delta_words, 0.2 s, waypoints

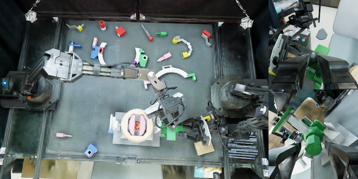R 187 886 73, -100 0 6, 3 74 67, 45. L 146 793 76, 41 45 -80, -89 1 -45, 12. Camera 1008, 0 96 27, 100 0 0

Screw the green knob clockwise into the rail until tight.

R right 1 up 2 away 1 tipaway 51 cw 1 tipright 3 open 1 L tipaway 0 close 12
